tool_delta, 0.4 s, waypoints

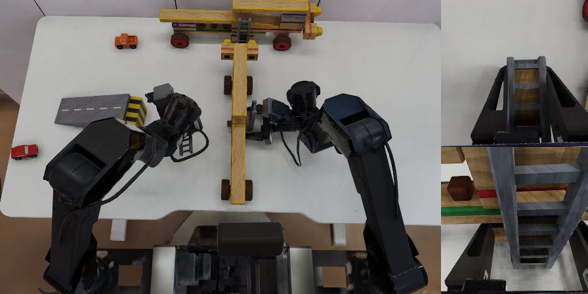R 55 928 377, -97 24 3, 3 0 100, 63. L -84 897 381, 15 77 62, 94 -30 15, 31. Camera 954, 0 95 32, 100 0 0

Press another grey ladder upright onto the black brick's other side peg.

R500500502500500499459 L506514494496483470469
